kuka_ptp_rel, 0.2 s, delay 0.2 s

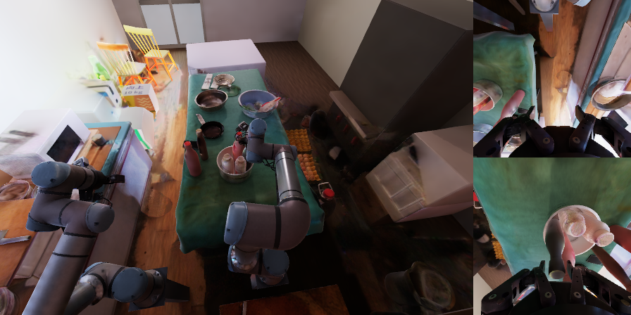R joints 75 -88 105 -135 -82 -13, 624 -292 284, 50 2 -87, -2 100 1, 52. L joints 73 -126 112 -102 -82 -16, 371 368 399, 46 0 -89, -3 100 -1, 88. Camera -129 -112 1110, 62 -9 -78, -14 -99 0

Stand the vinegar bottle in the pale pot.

R: PTP_REL {A1 1.52, A2 -0.37, A3 -3.02, A4 3.16, A5 -0.70, A6 1.39}
R: GRIP(68.3)
L: GRIP(87.6)
